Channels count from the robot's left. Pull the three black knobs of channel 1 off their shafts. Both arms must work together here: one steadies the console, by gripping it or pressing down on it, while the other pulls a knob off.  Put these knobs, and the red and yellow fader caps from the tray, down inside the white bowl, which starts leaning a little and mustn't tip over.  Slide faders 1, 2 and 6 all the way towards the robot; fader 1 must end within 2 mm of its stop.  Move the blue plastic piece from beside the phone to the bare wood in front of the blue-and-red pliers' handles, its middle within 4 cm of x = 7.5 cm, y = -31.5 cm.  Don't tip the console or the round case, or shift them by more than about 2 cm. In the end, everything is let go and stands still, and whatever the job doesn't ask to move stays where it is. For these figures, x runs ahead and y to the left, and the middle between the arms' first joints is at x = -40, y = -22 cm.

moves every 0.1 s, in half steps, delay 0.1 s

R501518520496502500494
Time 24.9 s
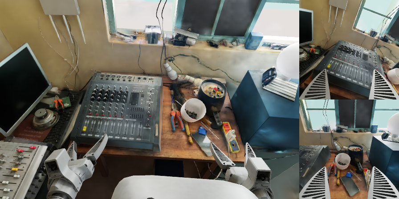C549 R577654334505534594600497495119e549608175 L449658339505538592595468507119e455604178

R500536540492504502494
R499542554490504503486
R501546558490504501489
R501544558490506501495
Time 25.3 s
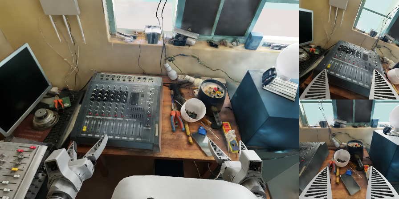C549 R578663342508541591600498493101e550621183 L449658339505538592595468507119e455604178

R501544558490506501489
R501544558490504503489
R501544558490504503500
R501542558490506501490
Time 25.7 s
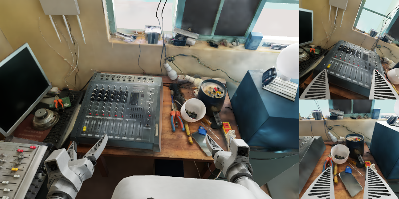C549 R578673353510549587599499490089e550636199 L449658339505538592595468507119e455604178

R501544560490506501489
R501544558490506503495
R501544556490506503493
R501548556490506503493
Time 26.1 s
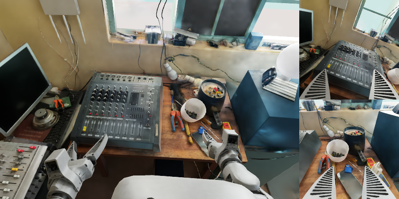C549 R578682362512555583599499486076e549645213 L449658339505538592595468507119e455604178

R501546554490506501500
R501548552488506501500
R499548548488506503500
R498540540490504503500
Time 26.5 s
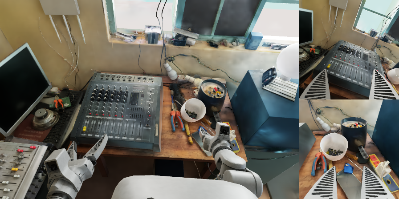C549 R578694373515562577598499481071e546649230 L449658339505538592595468507119e455604178

R500528530492504500500
R503524524494504500500
R501522520494502500500e504504532
R503520516494502500500e508504528
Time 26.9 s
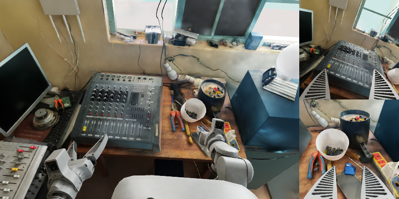C549 R578698378516566574598499480071e545651238 L449658339505538592595468507119e455604178

R505516514
R505514512498502500500
R503512510498502500500
R503506512498502500500
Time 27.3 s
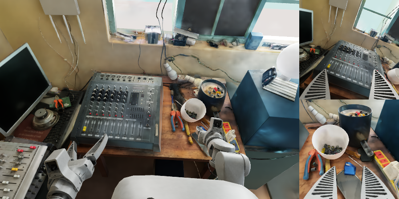C549 R578702380517568571598498479071e546651242 L449658339505538592595468507119e455604178

R503506510
R504508508498502500500
R504508506
R504504506
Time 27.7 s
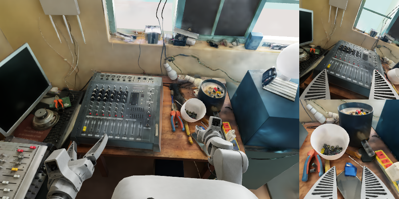C549 R578704381517569571598498478071e545651244 L449658339505538592595468507119e455604178

R504502502e510502505
R504500502e510502505
R504498502
hold
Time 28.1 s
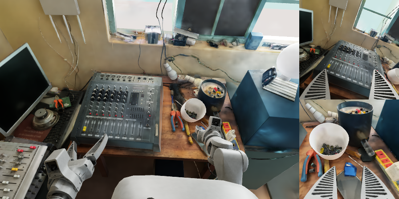C549 R578704382517569570598498478071e547651245 L449658339505538592595468507119e455604178

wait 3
R505510510500498502487
R509520520500494502487
R509528524500492500495
R507534522500494498500
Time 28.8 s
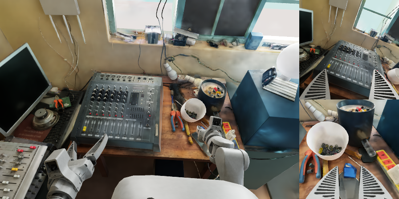C549 R579707384515569570598499480057e549652246 L449658339505538592595468507119e455604178

R507536516
R503534512
R500526506
R500520504
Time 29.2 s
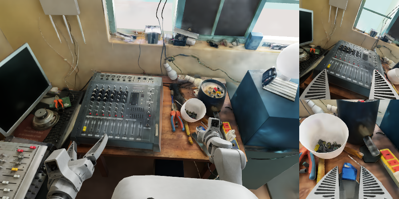C549 R580714387514569571598498482057e551652248 L449658339505538592595468507119e455604178

R500514502
R500508500
R500504500500498502471
R500502500500498502471
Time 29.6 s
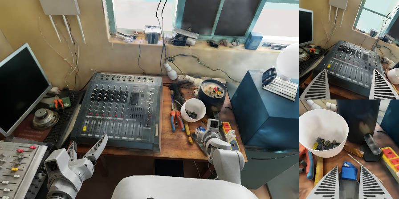C549 R580716387514569571598498483041e552652248 L449658339505538592595468507119e455604178

R500500500500500500487
R498500498500500500493
R498502498500500500493
R498500500500500500493
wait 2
R500494498
R500486500
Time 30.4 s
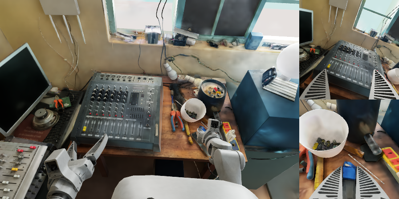C549 R580716388514569571598499483036e552652248 L449658339505538592595468507119e455604178

R500464496
R500446492
R500438494
R500442492
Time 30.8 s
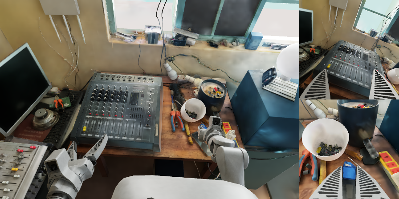C549 R580708386514569571598498483036e552652248 L449658339505538592595468507119e455604178

R500466496
R500490500
hold
hold
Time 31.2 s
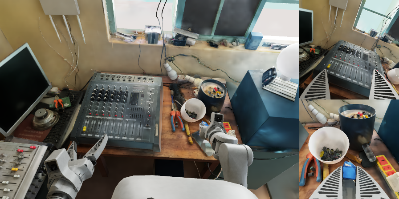C549 R580703386514569571598498483036e551652248 L449658339505538592595468507119e455604178

R477498487500494500490
R455498475500488500490
R436502466498482500490
R432504462498480500490
R436504464498482500490
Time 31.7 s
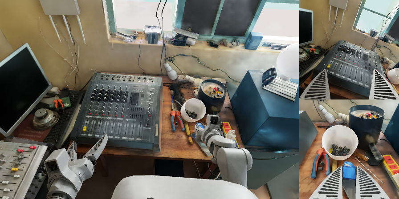C549 R569701381506569572600498493036e553653243 L449658339505538592595468507119e455604178

R438508461498480500490
R434510460498478500490
R436510462498478500490
R436512466500478500490
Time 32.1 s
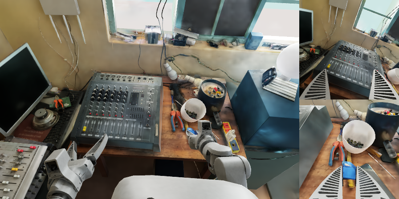C549 R558703375498569572600498505036e557653236 L449658339505538592595468507119e455604178

R436514466500476500490
R440514465500476500490
R448522471500480500490
R451534475500484500490
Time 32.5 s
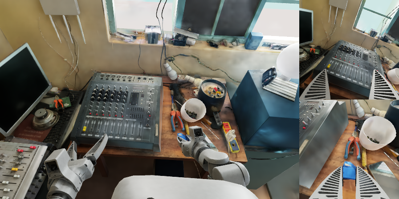C549 R546705369487569571598498520036e562652230 L449658339505538592595468507119e455604178

R463542482500492500490
R477544489
R492536494
R496528496
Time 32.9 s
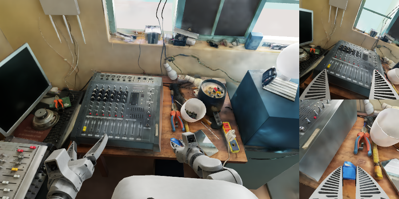C549 R539713366482569570597499526036e564651227 L449658339505538592595468507119e455604178

R498518498
R498512498
R500506500500500500519
R500504500500500500519
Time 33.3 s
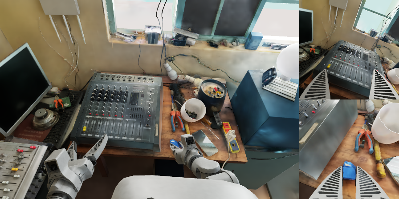C549 R539716366483569570597499525040e564651226 L449658339505538592595468507119e455604178

R500502500500500500514
hold
hold
hold
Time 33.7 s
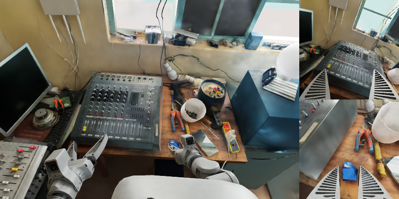C549 R539716366483569570597499525052e564651226 L449658339505538592595468507119e455604178

hold
R500496500
R500494498
R500476496
R502460494502498500500
R500434494506494502500e522498491
R500418494510492503500
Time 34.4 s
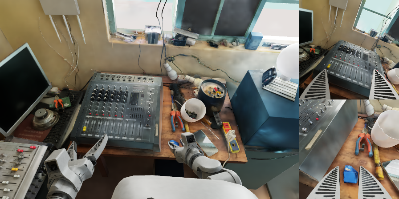C549 R539709366481568571596499526052e564651225 L449658339505538592595468507119e455604178

R496416494512492503500
R494422492512492503500
R496452492508494504500
R498478494
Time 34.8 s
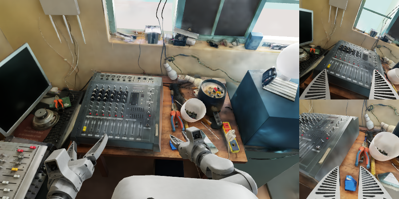C549 R539693366477561576595498531052e569650223 L449658339505538592595468507119e455604178

R496490496
R498496498
hold
hold
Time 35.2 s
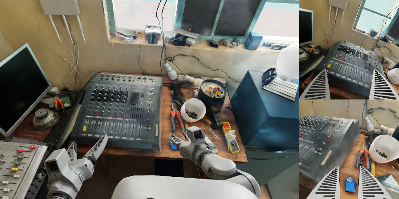C549 R538691366476560577595498532052e570650222 L449658339505538592595468507119e455604178

hold
hold
hold
hold
hold
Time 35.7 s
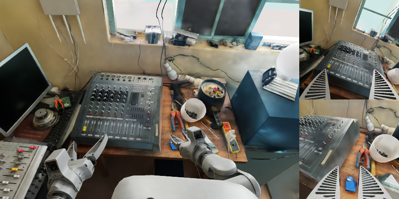C549 R538691366475560576595499532052e570650221 L449658339505538592595468507119e455606178

R478484497504496502474 L509508520496506506484
R456466496510494503474 L516514539493512512484
R436466498514492505462 L523512557493518516465e415598559
R434472500516492505476 L526512563493520516472e404608579
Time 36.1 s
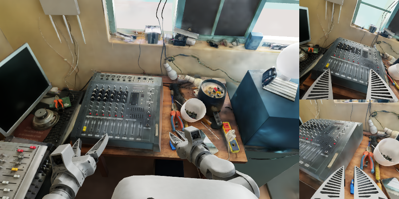C549 R530686365471555578593499536006e570649219 L451662345508544590597475503084e448616185

R442480497516494505494 L531508558493520514490
R442496497516492505500 L527506559493518514474
R434508498516488507500 L527506561493518516472
R436510498516488507500 L525506561495518516488
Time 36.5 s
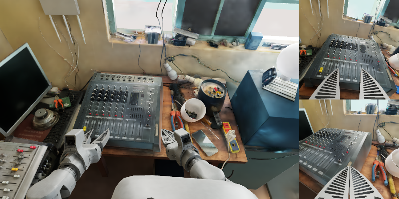C549 R517684365463544582591499542000e570647215 L457666355515551585599486491041e435634203

R436510496516490507500 L526512565493520516474
R436510496516488507500 L524518567491520519473
R450508497514490505500 L519510559493516516489
R472502502510494501500 L517512557497512512488e458516603
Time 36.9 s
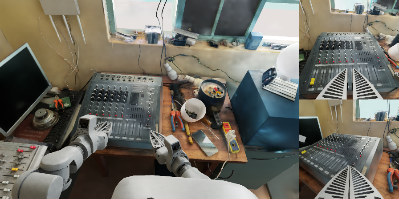C549 R505686364455533583588499548000e571647213 L461670367519558579598496479013e425645227

R482498501506498502500 L523520561496510508487e453502593
R486498501 L517524555496508508500
R490498501 L511520549498504506500
R494496502 L512520539e482496543
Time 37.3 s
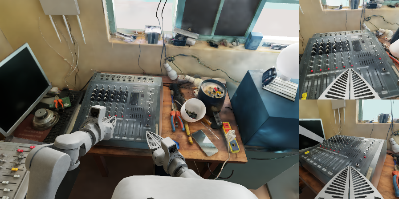C549 R503687364454532583587499549000e571647214 L466674376521561576597500474000e419646242

R496496502 L508516536e482494533
R498496502 L508514528
L507510522
L505508518
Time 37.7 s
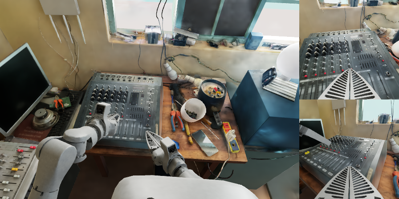C549 R503686364454531583587499549000e571647214 L468678382521562576597500474000e417645248

L503504512
L499504512e483492513
L499504512e479490513
L501504512
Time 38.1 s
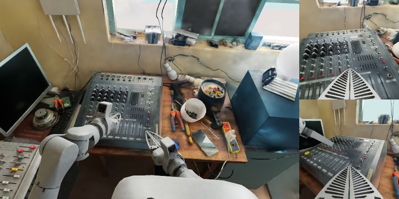C549 R503686364454531583587499549000e571647214 L469679384520561576597500474000e416645250

L505504510
L507504510
L502504508
L500502506e484490509
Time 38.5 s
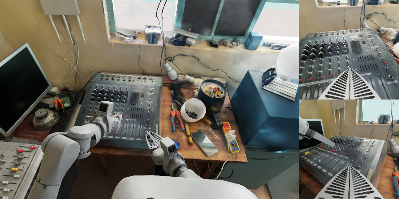C549 R503686364454531583587499549000e571647214 L470680386521561576596500474000e415644252

Le484490507
hold
hold
hold
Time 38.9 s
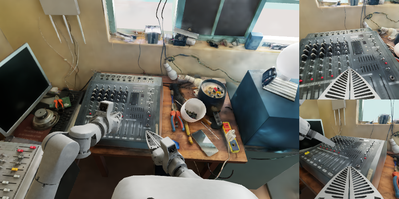C549 R503686364454531583587499549000e570647214 L469680386520561576597501474000e413643253

hold
R498510502 L503516510
R498518504 L503532518
R500524504 L495538516
R500524506 L494538508e480486503
R500520504 L496532498e480486497
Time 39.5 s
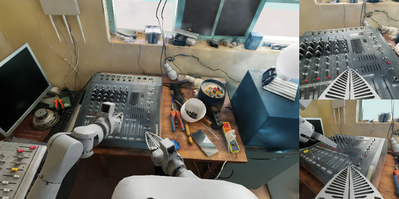C549 R503690365454531583587499549000e570647215 L471686389521561576596500474000e412642254

R500514504 L494528492
R500510502 L495518482
R498506502 L495512474
R498504500 L494508472
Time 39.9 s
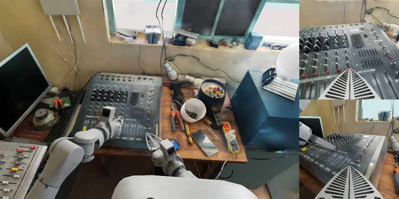C549 R503693366454531583587498549000e570648216 L470691387521561576597500474000e409641252

R498504500 L492506470
R498506500 L492508468
R498506500 L494508470
R500506500 L494508470
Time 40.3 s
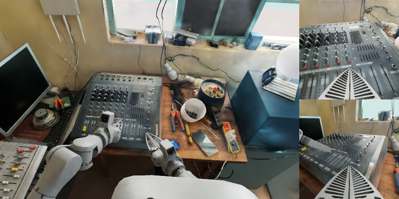C549 R503693366454530583587498549000e570648216 L470692381521561576597500474000e408640246

R500508498 L494508468
R500508498 L492508468
R500508498 L492508468
R500508498 L494508472
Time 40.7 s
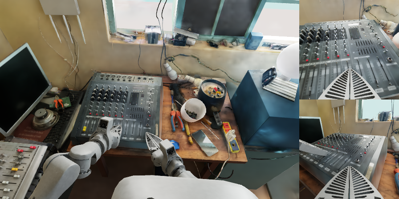C549 R503693367454530584587498549000e570648216 L469693375521561576597500474000e407638240

R500508498 L495506476
R500508498 L495504482
R500508498 L495504488
R502508496 L496502492
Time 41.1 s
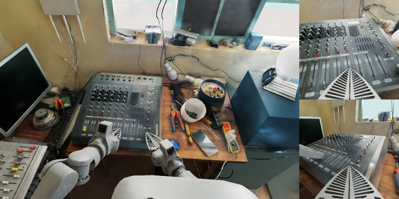C549 R503693367454530584587498549000e570648216 L469694372521561576597500474000e406637236

R502508496 L496502494
R500508496 L496494500
R500506498 L496486506
R502506498 L491470511
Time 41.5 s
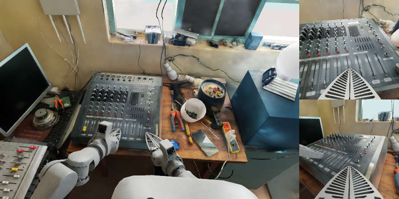C549 R503693367454530584587498549000e570648216 L469693371521562576596500474000e406636236

R502508496 L487458513
R500508496 L463470516
R500506498 L439486517
R502506498 L458498508
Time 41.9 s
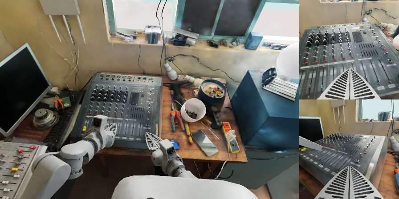C549 R503693367454530584587498549000e570648216 L463687375520561577597500474000e405636237

R502508496 L460504506498498502500
R500508496 L443502513
R500506496 L451502511
R502508496 L452504509
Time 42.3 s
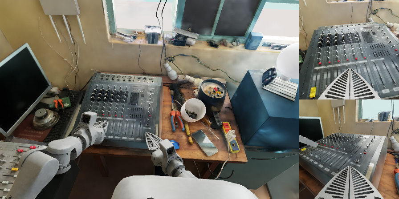C549 R503693367454530584587498549000e570648216 L452687378519561577597501475000e401632237

R502508498 L441502511500498498500
R500506498 L450504509
R500506496 L454508509
R502508496 L445508513500498500500
